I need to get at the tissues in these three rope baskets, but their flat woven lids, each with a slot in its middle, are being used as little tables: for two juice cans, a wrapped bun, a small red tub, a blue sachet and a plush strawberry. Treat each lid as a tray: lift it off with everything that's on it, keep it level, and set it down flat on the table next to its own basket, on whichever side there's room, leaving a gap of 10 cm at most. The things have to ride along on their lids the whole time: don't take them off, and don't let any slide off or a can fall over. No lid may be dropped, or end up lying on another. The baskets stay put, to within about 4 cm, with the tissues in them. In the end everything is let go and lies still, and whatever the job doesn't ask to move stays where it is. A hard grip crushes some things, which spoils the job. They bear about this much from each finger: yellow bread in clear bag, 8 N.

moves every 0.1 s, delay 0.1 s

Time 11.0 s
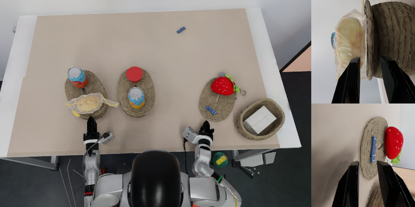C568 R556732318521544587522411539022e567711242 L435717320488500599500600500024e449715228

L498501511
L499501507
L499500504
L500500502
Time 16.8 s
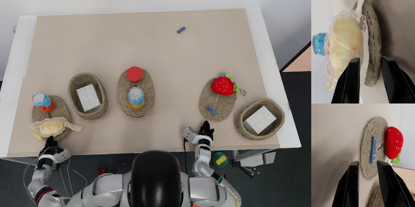C568 R556732318521544587522411539022e567711242 L393734300492541591515591461026e426695233

L502494474492498497519
L502480473498498500518
L504469472503498502537
L503462475506497503528
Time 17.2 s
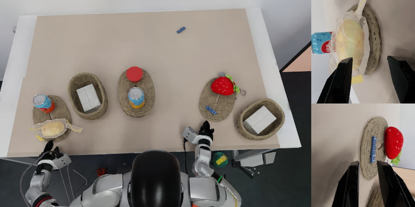C568 R556732318521544587522411539022e567711242 L396730292494544589516589457055e428690226

L501466480506497502528
L499471485504498502514
L496485489501498501507
L494495490499497500500
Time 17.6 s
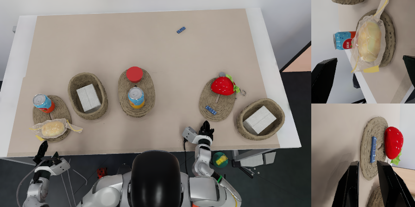C568 R556732318521544587522411539022e567711242 L398719289493536593513593465082e431687219

L493501491497497500500
L493502490496497500500
L493502491496497500500
L493503490496497499500
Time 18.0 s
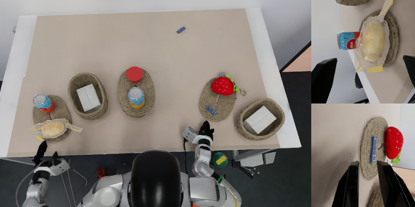C568 R556732318521544587522411539022e567711242 L398719288493536593513593465082e431686219

L494503492497497499500
L495502494
L498501497
L498501498
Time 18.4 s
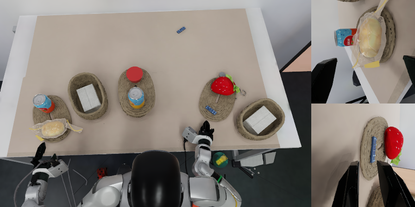C568 R556732318521544587522411539022e567711242 L396719287491538592514592463082e431686218

hold
hold
hold
hold
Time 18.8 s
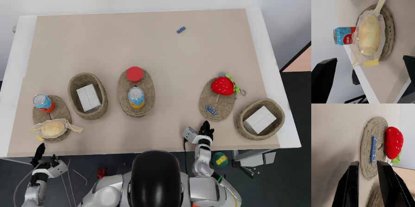C568 R556732318521544587522411539022e568711242 L396719286490539592515592463082e431686218

hold
R491497500502494499500
R481494501504488498500
R463490501507477498500
R450487502509469498500
R437484502512462498500
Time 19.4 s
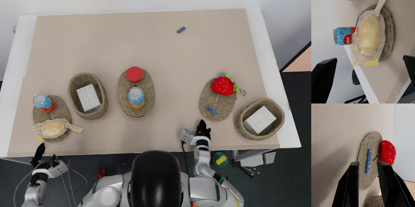C568 R549729318507538592513408537022e569709242 L396719286490539592515592463082e431686218

R429483501514458500500
R425483501516456502500
R425485500515456503500
R430488499514460505500
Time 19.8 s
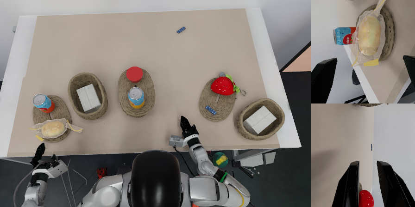C568 R525722321461520590497402520022e573706247 L396719286490539592515592463082e431686218

R435491497512463506500
R450495497508471506500
R462497497505478505500
R481500498501489503500
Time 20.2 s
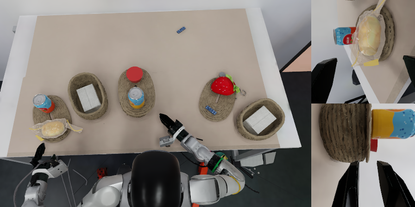C568 R504717321427503568497400502022e571707258 L396719286490539592515592463082e431686218

R493500499500495502500
hold
R500499502
R500498503
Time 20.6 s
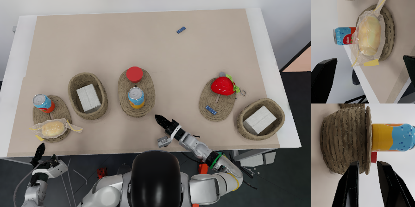C568 R501718320422502562498400501022e570707261 L396719286490539592515592463082e431686218

R501498503
R500498501
hold
hold
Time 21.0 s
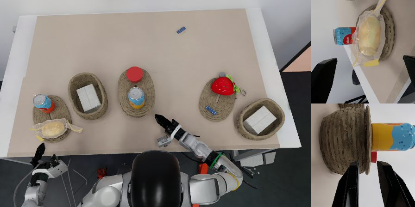C568 R501717320422502562499400501022e569707262 L396719286490539592515592463082e431686218

hold
R494498503
R488497505
R482499509
R480503511
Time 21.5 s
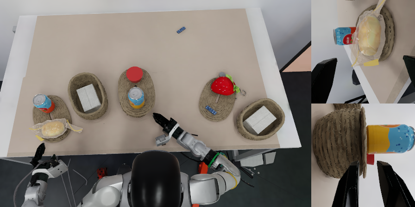C568 R497715322422499562501400501022e567709264 L396719286490539592515592463082e431686218

R483504510
R488505508
R493502506
R494498505
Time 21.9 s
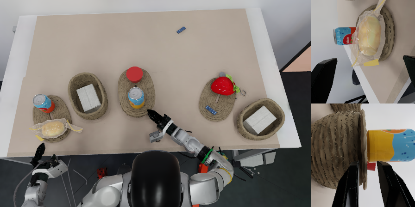C568 R492716325422500562501400501022e563711267 L396719286490539592515592463082e431686218

R497498503
R498500501
hold
hold
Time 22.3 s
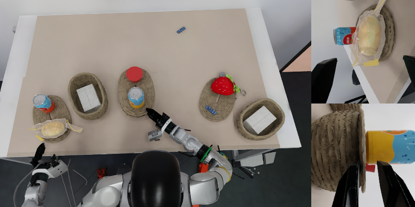C568 R491715326422501562500400501022e562711268 L396719286490539592515592463082e431686218

hold
R499501501500500499478
R499501500500500499478
R500498500501500500490
R499497500501500501495
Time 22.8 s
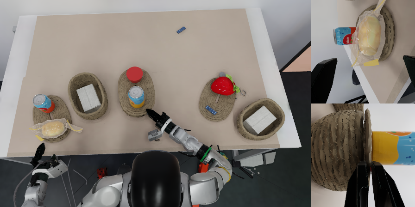C568 R491716326422503562498400502006e562711268 L396719286490539592515592463082e431686218

R499497500501500501495
R499497500501500501495
R500491499
R500486500502500502495
R500479500503500502495
R500474501504500503495
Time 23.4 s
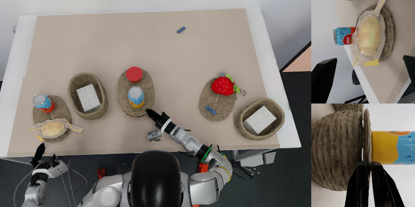C568 R491714326422503562498400502006e562710268 L396719286490539592515592463082e431686218

R500478501503500503495
R500486501502500502495
R500493501
R501494502
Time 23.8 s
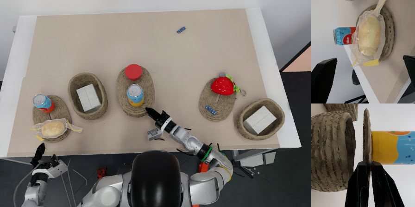C568 R491711326422502562498400501006e563710269 L396719286490539592515592463082e431686218

R501493502
R500493501
R500494501
R500496500
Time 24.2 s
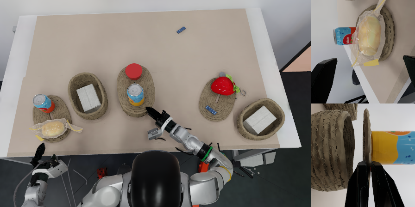C568 R491710326422501563499400500006e563710269 L396719286490539592515592463082e431686218

R500497500
hold
hold
hold
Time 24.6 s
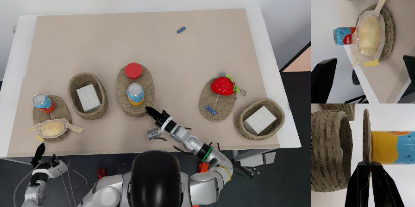C568 R491709326422500563500400499006e564709269 L396719286490539592515592463082e431686218

hold
R506501503500502500495
R512501506500504500495
R526501512499508500495
R536501517498511500495
R545500521499514500495
R549499523500516501495
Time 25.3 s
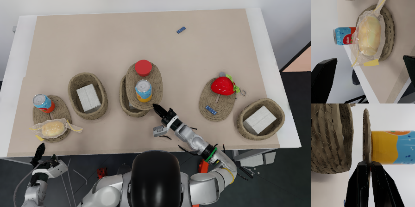C568 R502709331429501571499400500006e567708266 L396719286490539592515592463082e431686218

R552500525500517500495
R554501526499518500495
R553505525499517500495
R552508524499516500495
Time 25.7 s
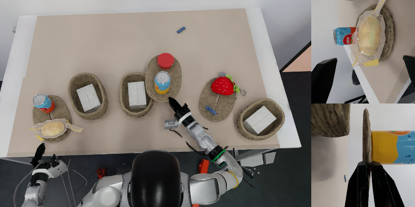C568 R517709338442500582500400500006e570706264 L396719286490539592515592463082e431686218

R540523518496512499495
R527535512494508498495
R513544505491504498495
R506547501489501498495
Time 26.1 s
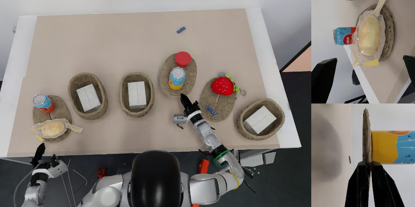C568 R529718344454505589501400506006e570706263 L396719286490539592515592463082e431686218

R503536500487500498495
R503526500486500498495
R502515501488500498514
R503511501489500498505
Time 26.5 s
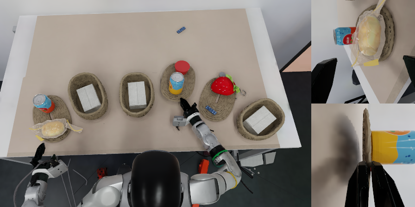C568 R529727344454517587501402519008e569707264 L396719286490539592515592463082e431686218

R503514500487500497508
R503519498484500497500
R504522498483500497508
R505524497483500497506
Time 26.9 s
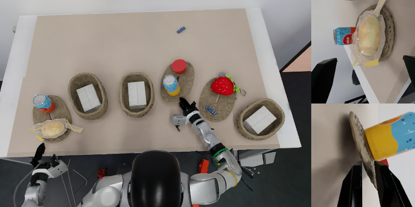C568 R529729344454526585500404530017e569706265 L396719286490539592515592463082e431686218

R505522495483501497506
R505519493482501497500
R505513489482500497500
R504509486482500498500
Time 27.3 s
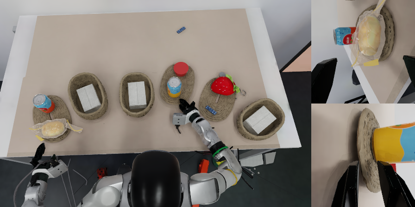C568 R529734343454543578499412548023e570705266 L396719286490539592515592463082e431686218

R505497481488500498519
R505487476494501499519
R506477473500500498540
R505471474503500498530
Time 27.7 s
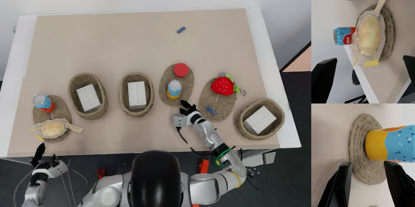C568 R529728336454547575499415553053e573702263 L396719286490539592515592463082e431686218

R504473480504500498531
R504480485502501499516
R505494491499501498509
R506503495497501498500
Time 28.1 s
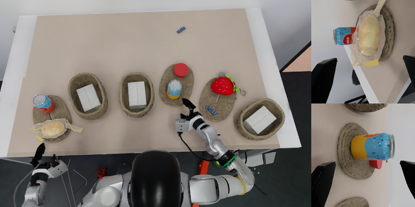C568 R529718331453541578500411546082e576699258 L396719286490539592515592463082e431686218

R506510496496501497500
R506512496495501497500
R506512496495501497500
R506513497495501497500
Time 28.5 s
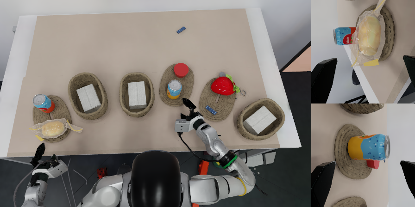C568 R529717331453541578500411546082e577699257 L396719286490539592515592463082e431686218

R505510498496501498500
R504507499497501498500
R502505499
R501503499
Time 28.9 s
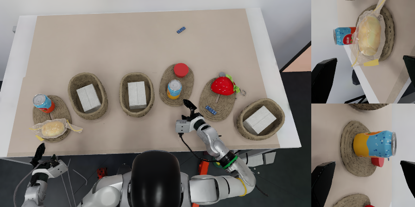C568 R530719330455544577499413549082e577699257 L396719286490539592515592463082e431686218

hold
hold
hold
hold
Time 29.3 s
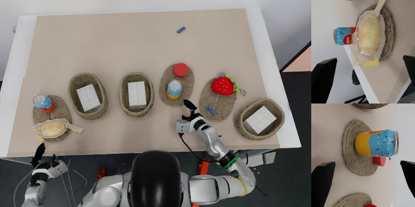C568 R530720330455545577498413550082e577699257 L396719286490539592515592463082e431686218

hold
hold
hold
hold
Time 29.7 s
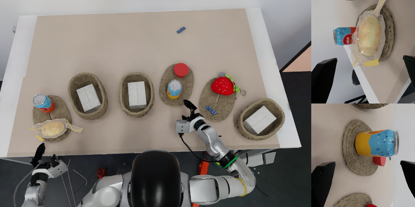C568 R530720330455545577498413550082e577699257 L396719286490539592515592463082e431686218

hold
hold
hold
hold
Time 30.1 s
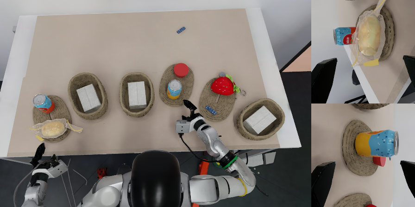C568 R530720330455545577498413550082e577699257 L396719286490539592515592463082e431686218

hold
hold
hold
hold
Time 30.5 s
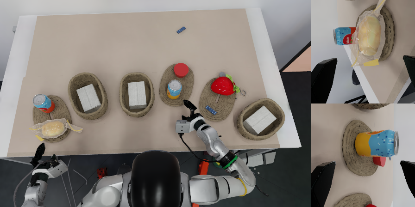C568 R530720330455545577498413550082e577699257 L396719286490539592515592463082e431686218

done
